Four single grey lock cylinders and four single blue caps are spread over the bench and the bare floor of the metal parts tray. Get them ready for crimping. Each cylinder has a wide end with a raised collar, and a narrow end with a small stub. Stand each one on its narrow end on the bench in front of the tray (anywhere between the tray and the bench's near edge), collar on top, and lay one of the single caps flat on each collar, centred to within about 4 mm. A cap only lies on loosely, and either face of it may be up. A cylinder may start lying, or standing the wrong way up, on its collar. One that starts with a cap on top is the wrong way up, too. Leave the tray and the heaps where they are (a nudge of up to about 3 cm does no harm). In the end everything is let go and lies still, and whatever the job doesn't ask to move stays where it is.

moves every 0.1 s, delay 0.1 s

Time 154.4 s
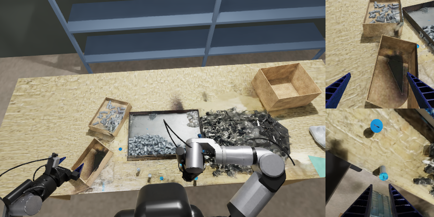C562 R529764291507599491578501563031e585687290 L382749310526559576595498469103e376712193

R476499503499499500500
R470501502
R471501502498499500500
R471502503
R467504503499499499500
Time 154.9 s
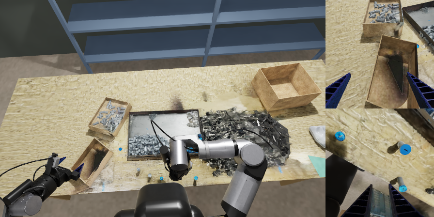C562 R515765291507599488577502564031e570689298 L382749310526559576595498469103e376712193

R471504502
R472506503500499499500
R472508504
R474507503500498499500
R484503502
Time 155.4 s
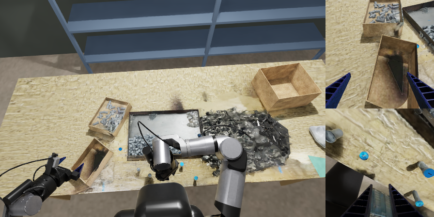C562 R500769292508599488575502566031e555691303 L382749310526559576595498469103e376712193

R488504502e486495501
R488505502e486495501
R488505502501499499500
R491504501
R493503501
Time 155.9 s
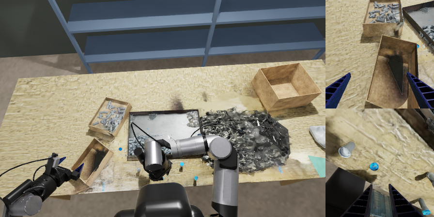C562 R494771292510599489574500567031e548691304 L382749310526559576595498469103e376712193

R494502502
R494502502
R494502501
R495502501500499499500
R495502501
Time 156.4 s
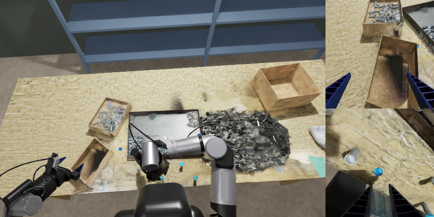C562 R491773292510599489574500567031e544692304 L382749310526559576595498469103e376712193

R497501501
hold
hold
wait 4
R501506500
R501512500
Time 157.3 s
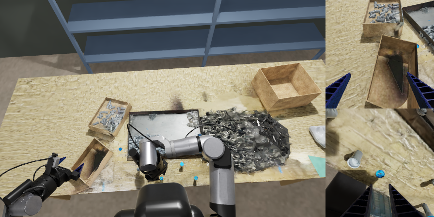C562 R491773293511599489574500568031e543693304 L382749310526559576595498469103e376712193

R501513498
R500511497
R500508498
R500507498
R500506498
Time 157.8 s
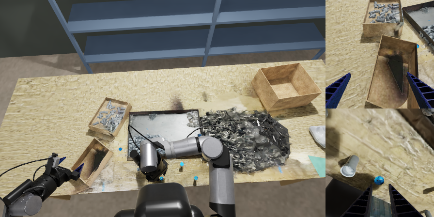C562 R491778293511599489574499568031e542695304 L382749310526559576595498469103e376712193

R500506498
R500506498
R500507498
R500505498
R500502498500500501483
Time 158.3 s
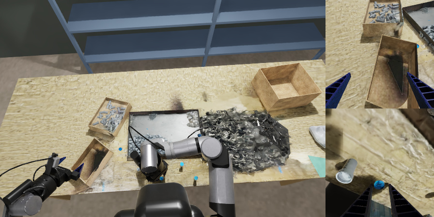C562 R491781293511599489574499568031e542696304 L382749310526559576595498469103e376712193

R500501499500500501483
R501501499500500500489
hold
hold
hold
R500500500500500500507
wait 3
R500495500
R500489500
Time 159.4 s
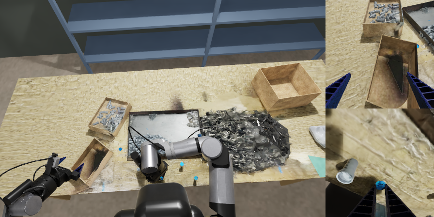C562 R491781292510599489574500568017e543696304 L382749310526559576595498469103e376712193

R500482500
R499478501
R490474503500506501500
R481470506500511501500
R472472509501514501500
